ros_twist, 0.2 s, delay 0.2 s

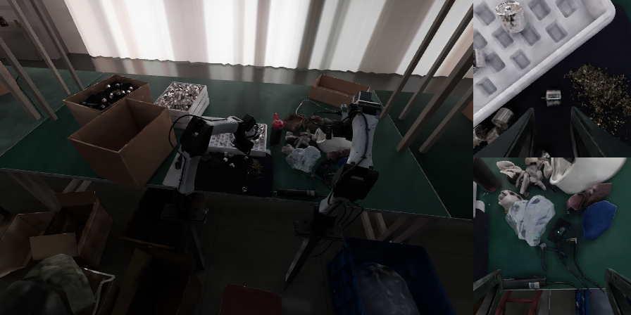R 275 -348 305, 48 0 -88, 0 -100 0, 98. L 371 57 76, 26 -19 -95, -58 -81 0, 36. Camera -490 0 918, 69 9 -72, 13 -99 0

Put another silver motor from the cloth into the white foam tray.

right_twist: {linear: {x: 0.000, y: 0.000, z: 0.000}, angular: {x: 0.00, y: 0.00, z: 0.00}}
right_gripper: {position: 0.098}
left_twist: {linear: {x: -0.005, y: 0.004, z: -0.003}, angular: {x: 0.01, y: 0.00, z: 0.02}}
left_gripper: {position: 0.036}
